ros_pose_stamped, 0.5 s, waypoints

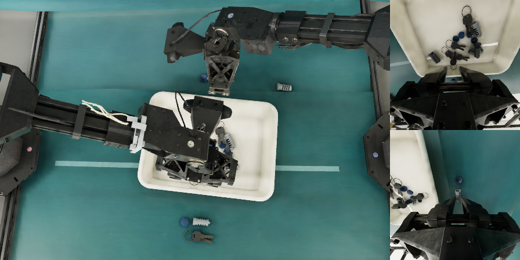R 188 -48 43, 0 -2 -100, 99 -11 0, 13. L -49 11 56, -1 3 -100, -18 -98 -3, 36. Camera -179 -3 797, 29 2 -96, 2 -100 -2
right_pose: {position: {x: 0.1877, y: -0.0480, z: 0.0433}, orientation: {x: 0.746, y: 0.666, z: -0.006, w: 0.006}}
right_gripper: {position: 0.0133}
left_pose: {position: {x: -0.0492, y: 0.0113, z: 0.0562}, orientation: {x: -0.996, y: 0.092, z: 0.005, w: 0.013}}
left_gripper: {position: 0.0357}

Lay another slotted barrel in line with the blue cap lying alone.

right_pose: {position: {x: 0.1904, y: -0.0470, z: 0.0172}, orientation: {x: 0.751, y: 0.660, z: -0.007, w: 0.006}}
right_gripper: {position: 0.0069}
left_pose: {position: {x: -0.0493, y: 0.0112, z: 0.0256}, orientation: {x: -0.996, y: 0.093, z: 0.005, w: 0.013}}
left_gripper: {position: 0.0361}
